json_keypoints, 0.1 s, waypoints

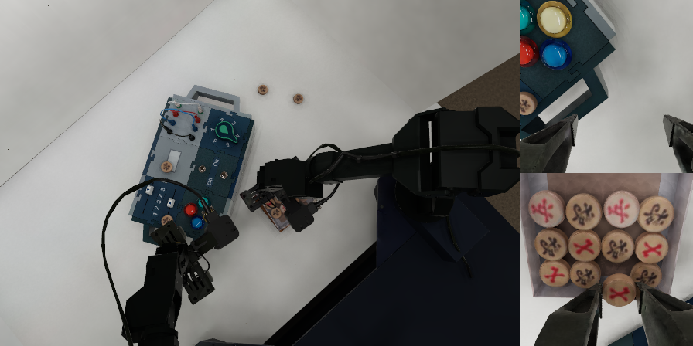R 223 -78 62, 0 0 -100, 11 99 0, 24. L 217 157 156, -1 1 -100, -99 13 1, 68. Camera 163 16 904, 13 -11 -99, -66 -75 0
{"right": {"points": [222.8, -77.5, 182.4, 220.9, -99.7, 62.5, 225.8, -56.2, 62.3]}, "left": {"points": [218.2, 156.4, 275.5, 173.1, 162.7, 156.1, 260.0, 151.4, 154.9]}}

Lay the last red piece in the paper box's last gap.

{"right": {"points": [221.1, -79.5, 175.5, 219.2, -99.1, 55.6, 223.5, -61.4, 55.4]}, "left": {"points": [217.8, 154.8, 276.4, 173.3, 162.5, 156.7, 261.1, 151.3, 156.1]}}
